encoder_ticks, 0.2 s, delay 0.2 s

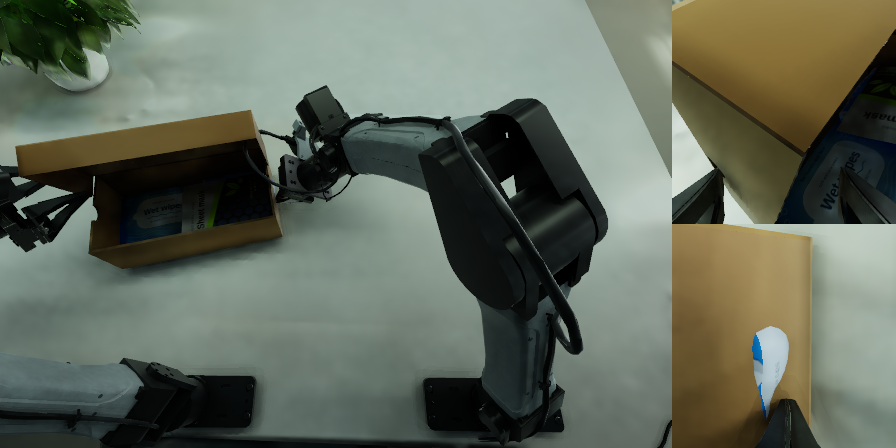R joints 33 125 82 -22 -38 32, 347 114 34, -5 70 -72, 15 -70 -69, 0. L joints 58 106 73 -68 69 113, 293 409 170, 76 -54 -35, -62 -76 -19, 57. Camera 59 -2 572, 39 2 -92, 1 -100 -1
2421,3467,2976,1802,1618,2409,0,2713,3250,2878,1276,2836,3336,57

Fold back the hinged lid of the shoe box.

2422,3468,2981,1809,1622,2411,0,2647,3313,3003,1312,2890,3096,58
